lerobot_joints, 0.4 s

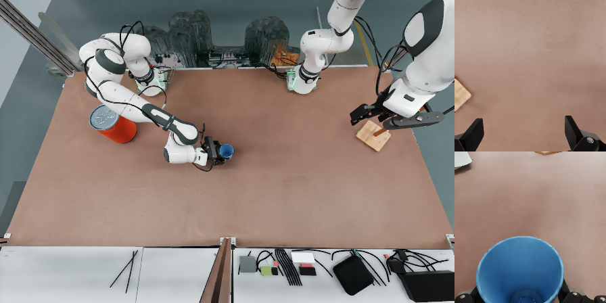R joints -5 60 47 -98 32 149 -110, 508 3 77, -22 79 -57, 96 26 -1, 76. L joints -2 1 -5 -86 4 85 -11, 546 496 502, -1 6 -100, 9 -99 -7, 89. Camera 854 33 1067, -34 -2 -94, 0 100 -2
{"right_j1.pos": -5.2, "right_j2.pos": 59.8, "right_j3.pos": 47.3, "right_j4.pos": -97.9, "right_j5.pos": 31.7, "right_j6.pos": 149.4, "right_j7.pos": -110.3, "right_grip.pos": 85, "left_j1.pos": -1.5, "left_j2.pos": 1.2, "left_j3.pos": -5.4, "left_j4.pos": -85.9, "left_j5.pos": 4.1, "left_j6.pos": 85.0, "left_j7.pos": -10.9, "left_grip.pos": 100}

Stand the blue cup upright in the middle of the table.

{"right_j1.pos": -3.9, "right_j2.pos": 60.9, "right_j3.pos": 46.9, "right_j4.pos": -95.7, "right_j5.pos": 30.3, "right_j6.pos": 148.7, "right_j7.pos": -110.0, "right_grip.pos": 39, "left_j1.pos": -1.5, "left_j2.pos": 1.2, "left_j3.pos": -5.4, "left_j4.pos": -85.9, "left_j5.pos": 4.1, "left_j6.pos": 85.0, "left_j7.pos": -10.9, "left_grip.pos": 100}
